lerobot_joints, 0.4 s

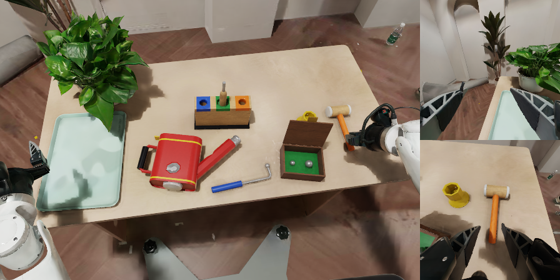R joints -84 -33 80 -86 49 50 7, 478 -427 66, 56 6 -83, 12 -99 0, 41. L joints 105 -76 -126 -110 -12 23 -10, 432 518 213, 91 36 -19, 34 -93 -12, 82. Camera 93 63 817, 48 -4 -88, -8 -100 0
{"right_j1.pos": -83.7, "right_j2.pos": -33.3, "right_j3.pos": 80.4, "right_j4.pos": -85.7, "right_j5.pos": 49.5, "right_j6.pos": 50.1, "right_j7.pos": 7.3, "right_grip.pos": 50, "left_j1.pos": 105.2, "left_j2.pos": -76.4, "left_j3.pos": -125.7, "left_j4.pos": -110.3, "left_j5.pos": -11.7, "left_j6.pos": 23.3, "left_j7.pos": -9.8, "left_grip.pos": 100}

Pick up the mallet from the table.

{"right_j1.pos": -76.8, "right_j2.pos": -34.1, "right_j3.pos": 74.3, "right_j4.pos": -80.0, "right_j5.pos": 52.1, "right_j6.pos": 48.8, "right_j7.pos": 4.9, "right_grip.pos": 51, "left_j1.pos": 105.2, "left_j2.pos": -76.4, "left_j3.pos": -125.7, "left_j4.pos": -110.3, "left_j5.pos": -11.7, "left_j6.pos": 23.3, "left_j7.pos": -9.8, "left_grip.pos": 100}
